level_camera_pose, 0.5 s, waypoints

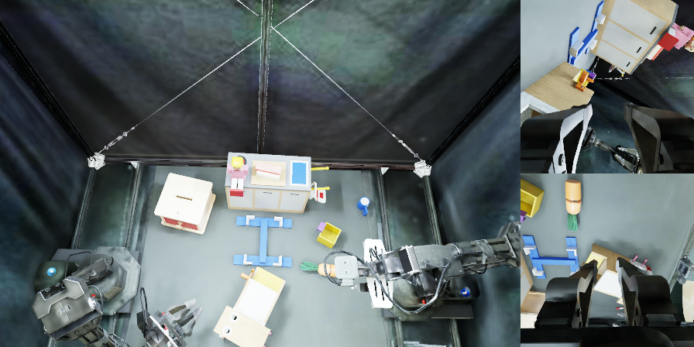R 262 954 174, -25 97 -1, 0 -1 -100, 19. L -154 1123 134, 65 12 75, -29 -87 39, 31. Camera 1245, 2 90 44, 100 -2 0
R565738294475597499500499400019 L461781283565512575471413539031

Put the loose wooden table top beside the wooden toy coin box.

R564738294475597500498500400019 L468783278579503561493401514030
